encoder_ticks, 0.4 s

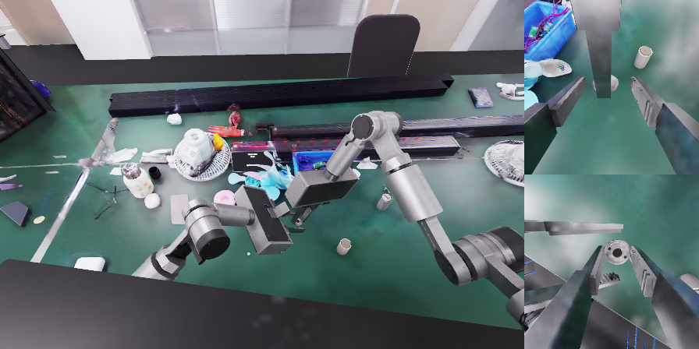R joints 153 -98 -118 -51 43 110 6, 479 -48 134, -17 29 -94, 48 -81 -34, 25. L joints -87 -106 142 -109 3 73 13, 469 -39 132, 37 -64 -67, -86 -50 0, 47. Torso joints 642. Base. Head 8 52. Camera 144 8 740, 61 8 -78, 13 -99 0
3787,930,708,1468,2541,3295,2112,25,1053,841,3662,808,2080,2877,2192,47,642,0,0,2048,2138,2638

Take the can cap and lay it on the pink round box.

3787,930,708,1468,2541,3295,2112,15,1051,837,3661,823,2080,2866,2193,47,642,0,0,2048,2138,2637
